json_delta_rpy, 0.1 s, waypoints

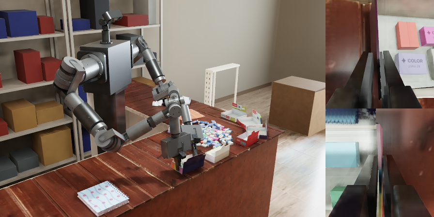R 525 -316 38, 12 -7 -99, -50 -86 0, 3. L 570 -171 40, 39 -47 -79, -50 -83 25, 5. Camera 934 -1681 858, -32 88 -34, 94 34 0

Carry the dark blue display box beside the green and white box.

{"right": {"position": {"x": 0.2, "y": 0.1, "z": -12.3}, "rotation": {"roll": 0.3, "pitch": -0.1, "yaw": 0.4}, "grip": 0.02}, "left": {"position": {"x": 0.7, "y": 0.3, "z": -11.4}, "rotation": {"roll": 0.9, "pitch": -0.4, "yaw": 0.0}, "grip": 0.04}}
